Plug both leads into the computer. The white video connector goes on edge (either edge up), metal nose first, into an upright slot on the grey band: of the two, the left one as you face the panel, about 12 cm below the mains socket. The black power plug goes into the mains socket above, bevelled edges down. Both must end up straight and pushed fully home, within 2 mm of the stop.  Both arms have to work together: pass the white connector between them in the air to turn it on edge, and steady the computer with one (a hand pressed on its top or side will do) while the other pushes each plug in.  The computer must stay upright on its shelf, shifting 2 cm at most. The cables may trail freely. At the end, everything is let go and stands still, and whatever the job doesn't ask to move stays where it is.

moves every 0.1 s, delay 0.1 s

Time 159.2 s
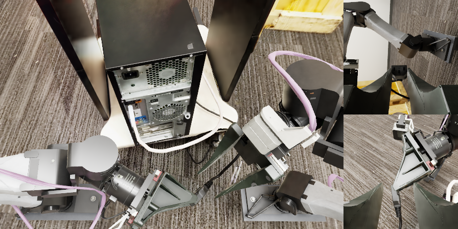C564 R510601267417512445445495583044 L504615260584515448476597491022

R500507494496495498500 L486485486495510494490
R500503494497495499500 L490493489496507497490
R500501494498496499500 L492498492498505499490
R500501494498496499500 L493498494498504499490
R500502495498496499500 L493497494499503498490
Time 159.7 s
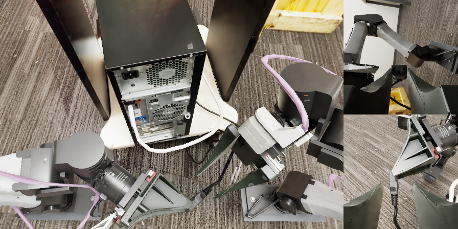C564 R510602267417511445444497583044 L502612258581511443479597488022

R500502495498497499500 L494497494499503498490
R500502496498497499500 L495498495499503498490
R500501497498498499500 L497499496
R500500497 L498500498
R500500498
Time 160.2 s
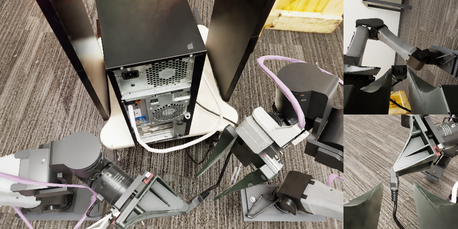C564 R510602266419511443443499582044 L500611257580509440480597488022

hold
hold
hold
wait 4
R496507496500500500490
R492515491500500501490
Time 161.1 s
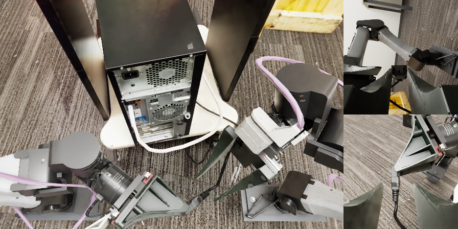C564 R509602265419511442441499581042 L500611257580508440481597488022

R492520490499501499493
R492521492497504497500
R492515497498505498500
R493512499498505497500
R495508502499505497500
